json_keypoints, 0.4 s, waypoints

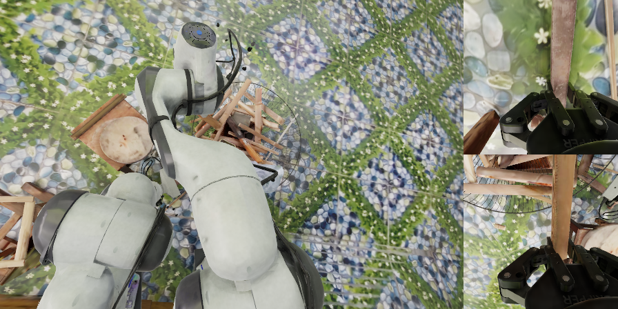R 632 -54 401, 1 4 -100, -80 60 2, 28. L 321 68 18, 1 0 -100, -92 -38 -1, 29. Camera 338 -24 1112, 14 -26 -95, -4 -97 26
{"right": {"points": [631.0, -58.5, 521.0, 651.3, -68.3, 400.7, 613.1, -39.2, 401.5]}, "left": {"points": [319.5, 68.4, 138.2, 297.9, 58.5, 18.1, 343.2, 77.2, 18.4]}}

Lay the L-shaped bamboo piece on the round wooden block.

{"right": {"points": [630.7, -60.0, 524.6, 638.6, -66.0, 404.6, 622.4, -53.4, 404.6]}, "left": {"points": [316.2, 69.1, 135.9, 307.0, 65.0, 15.9, 325.5, 72.7, 15.9]}}
